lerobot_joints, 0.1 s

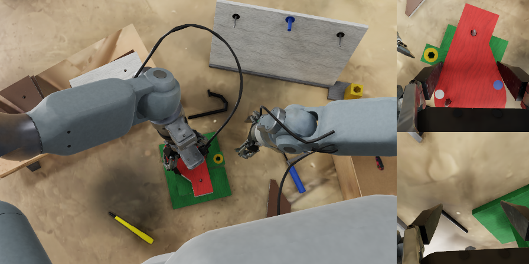R joints -18 44 -73 95 -123 32 -13, 337 -125 62, 22 25 -94, -85 53 -5, 83. L joints -3 -63 80 -88 2 -8 61, 270 26 154, -38 -16 -91, -38 92 0, 76. Camera 112 45 1191, 22 -5 -97, -21 -98 0
{"right_j1.pos": -17.6, "right_j2.pos": 44.4, "right_j3.pos": -72.9, "right_j4.pos": 94.8, "right_j5.pos": -123.4, "right_j6.pos": 32.3, "right_j7.pos": -13.0, "right_grip.pos": 82, "left_j1.pos": -3.4, "left_j2.pos": -62.7, "left_j3.pos": 80.2, "left_j4.pos": -88.0, "left_j5.pos": 1.8, "left_j6.pos": -8.1, "left_j7.pos": 61.0, "left_grip.pos": 75}

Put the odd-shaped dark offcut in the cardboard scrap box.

{"right_j1.pos": -24.1, "right_j2.pos": 43.7, "right_j3.pos": -65.8, "right_j4.pos": 98.3, "right_j5.pos": -104.8, "right_j6.pos": 39.4, "right_j7.pos": -26.2, "right_grip.pos": 83, "left_j1.pos": -3.4, "left_j2.pos": -62.7, "left_j3.pos": 80.2, "left_j4.pos": -88.0, "left_j5.pos": 1.8, "left_j6.pos": -8.1, "left_j7.pos": 61.0, "left_grip.pos": 36}
